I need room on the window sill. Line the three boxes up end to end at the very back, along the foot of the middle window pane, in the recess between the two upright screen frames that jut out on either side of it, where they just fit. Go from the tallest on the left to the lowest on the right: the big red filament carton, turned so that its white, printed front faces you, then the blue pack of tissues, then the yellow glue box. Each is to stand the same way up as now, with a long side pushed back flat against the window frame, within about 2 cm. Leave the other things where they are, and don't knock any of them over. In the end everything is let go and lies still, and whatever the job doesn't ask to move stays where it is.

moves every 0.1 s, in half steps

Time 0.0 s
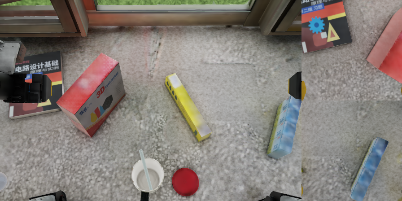C563 R599625323501588547600500499094 L422627323500589545600501497094

R477516508503496500500 L512502507501506498500
R452534514506492499500 L526502512503512500500
R435540517510488500500 L532504517503514500500
R432534511513490500500 L539502521504518498500
R434530511513492500500 L539504521504518498500
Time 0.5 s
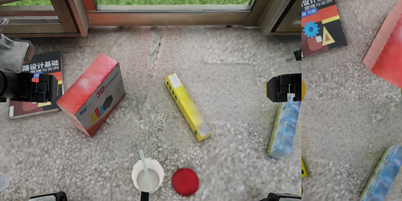C563 R588634327495587549600501508094 L427627325503589546600501491094

R437530511512494501500 L540506523504518498500
R438534513512494501500 L542506524505520496500
R438534513513494500500 L542506524505520496500
R436532512513494500500 L543506522502520497500
R439532512513494500500 L544506521502522497500
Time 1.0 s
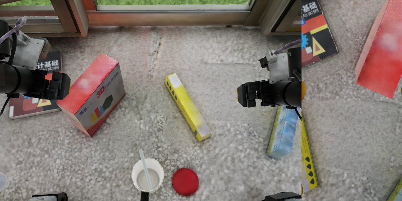C563 R573645331490584553598501518094 L434628329509588547598500481094

R439532515513494502500 L543506522504522498500
R440532513513494502500 L543504522507522498500
R439534515512494501500 L543508522504522498500
R438538516512492501500 L543510522504522498500
R440542517510492500500 L543512522504524498500
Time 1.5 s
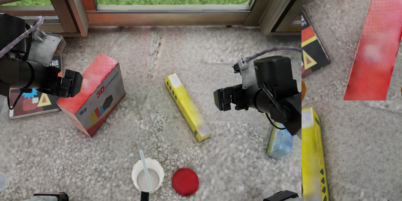C563 R559653335483579559597501526094 L441630333516586548595500470094

R438550516506492499500 L543512519504524498500
R437550518506492499500 L544514521502524497500
R437548518507492500500 L543514522502524497500
R440550517507492500500 L543520522504524498500
R440552517507492500500 L542524521504524498500
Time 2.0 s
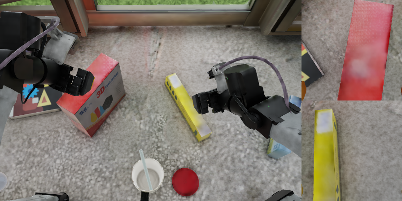C563 R546664339477575562594501535094 L448633337523585548591499459094

R444550515507492500500 L538524519504522498500
R461536509506496499500 L529518514501518498500
R468528506503498500500 L526518512501516498500
R470522510504498501500 L523516512503516500500
R470522510504496501500 L523518512503514500500
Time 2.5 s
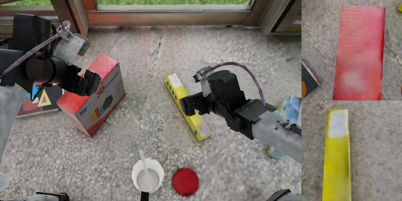C563 R537671341473573563592501539094 L452637340526584547588499452094

R475522506 L520516510503514500500
R476518505504498498500 L518514509501512498500
R479514504506498499500 L517510508501512498500
R482514504 L517510508501510498500
R485512504503498500500 L517510508503510500500
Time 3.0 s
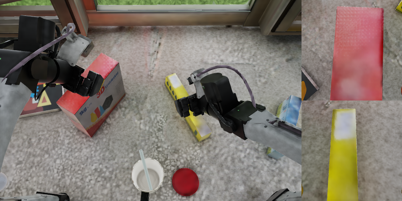C563 R534675343471572563591501541094 L454639341528584547586499450094

R484512505 L517510508503510500500
R485510504 L515510506501510498500
R486506502 L514506505501510498500
R487502500 L512504504501508498500
R492498501 L512502504503508500500
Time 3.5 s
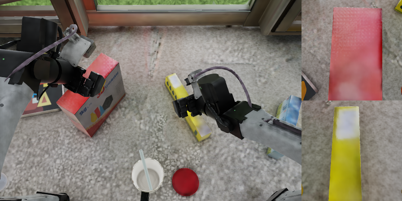C563 R533677343471573562591501542094 L454640341529584546586499448094

R492498501 L512502504503508500500
R492498501 L510502503503508500500
R492498501 L509502502
R494500501 L506502502
hold
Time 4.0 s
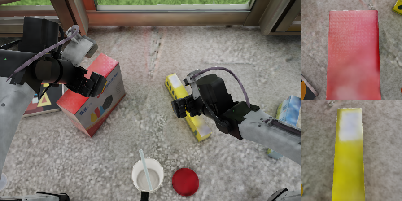C563 R532677343471572563591500542094 L456640342531583546584499446094

hold
hold
hold
R500518500502498501500 L500526500
R499534502 L498546499
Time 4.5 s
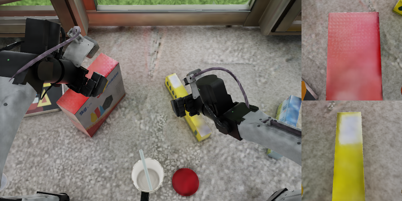C563 R531677344470570565591500541094 L456643343531583546584500445094

R502548497 L498552493
R505538494 L498524493
R504528495 L498510493
R501520498 L498508496
R501524498 L498510493
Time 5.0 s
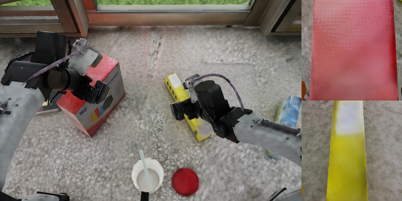C563 R531684344470570565591500541094 L456653343531584544584498445094

R502524497 L498504493
R502520497 L498498493
R502518497 L499496494
R502516497 L498496496
R502518497 L498498496
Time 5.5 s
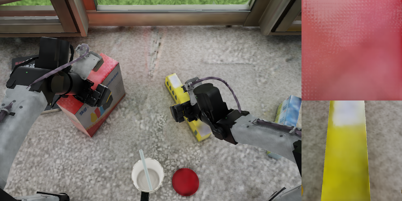C563 R531688343471571564591500541094 L456657342531584544584498445094

R501514498 L499494494
R501510498 L498488496
R501504498 L498480496
L498480496
L498480496
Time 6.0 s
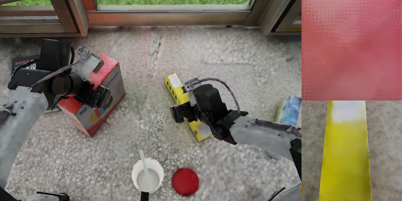C563 R532689343471571564591500541094 L456658342531584544584498445094

L498480496
L498484496
L498492499
hold
hold
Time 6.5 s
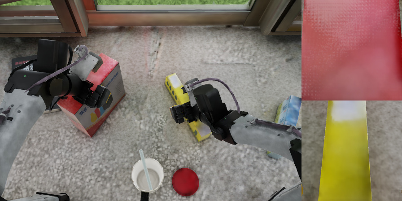C563 R532689343471571564591500542094 L456656342531583546584499445094

hold
R500500500500500500460 L500502500498498499460
R500500500500500500460 L500502500498498499460
R500500500500500500460 L500502500498498499460
R500500500500500500460 L500502500498498499460
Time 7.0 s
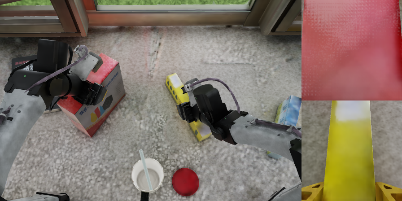C563 R531689343470571564591500542038 L456656342531583546584500445068

R502500501500500500460 L500502500498498499460
R502500501500502500467 L500500500498498499460
R500500500501500498468
R500500500500500500468
R502480501 L500476500
R502460501 L500452500
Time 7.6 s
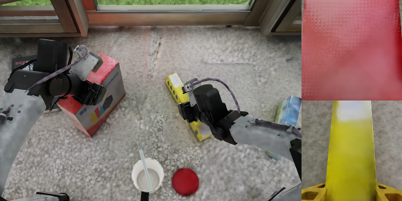C563 R532689343470572563590500543034 L456656341531584545584499445068

R500440500 L499424504
R495422506 L503402512507500498490
R489428514509500504490 L505408524515500496490
R484434521512500507490 L506416532524500495490
R484436525516502509490 L507418535526502495490
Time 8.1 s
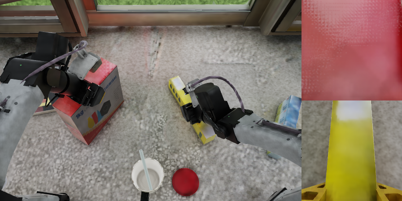C563 R533687340473576559590499543034 L455654337528589535584494446068

R485436526516502509490 L508418533526502495490
R485436526516502509490 L508418533528502493490
R485436526516502509490 L508420533529502494490
R488444523514502508490 L508424529526502495490
R492464517508502506490 L509432524524502495490
